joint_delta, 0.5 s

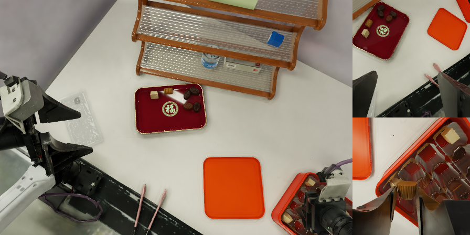R joints -14 80 56 -50 -20 -49, 265 -343 101, 34 26 -90, 59 -81 -1, 26. L joints -2 35 69 -68 35 5, 135 213 319, 71 -56 -44, -50 -83 24, 86. Camera 150 -2 761, 23 14 -96, 51 -86 0

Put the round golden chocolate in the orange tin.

R502514469554505510494
